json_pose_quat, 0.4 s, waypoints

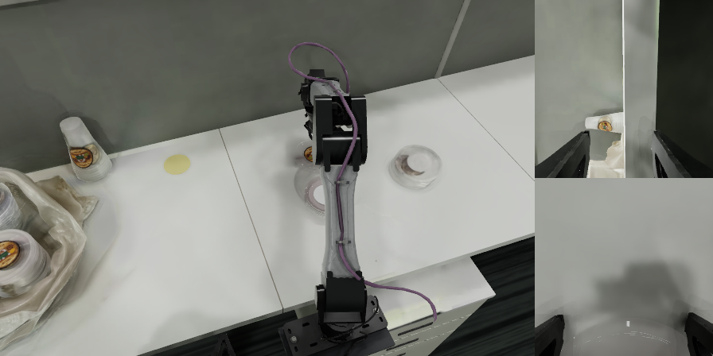R 480 -418 14, 6 -36 -93, -99 -17 0, 80. L 48 6 3, 96 -27 -1, -1 1 -100, 40. Camera -221 4 855, 60 -20 -78, -32 -95 0
{"right": {"position": [0.480, -0.418, 0.014], "rotation": [0.119, 0.751, -0.633, 0.142], "gripper": 0.080}, "left": {"position": [0.048, 0.006, 0.003], "rotation": [0.426, -0.427, 0.566, -0.561], "gripper": 0.040}}

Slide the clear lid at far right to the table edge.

{"right": {"position": [0.468, -0.330, 0.014], "rotation": [0.096, 0.830, -0.531, 0.140]}, "left": {"position": [0.048, 0.006, 0.004], "rotation": [0.428, -0.424, 0.568, -0.561]}}
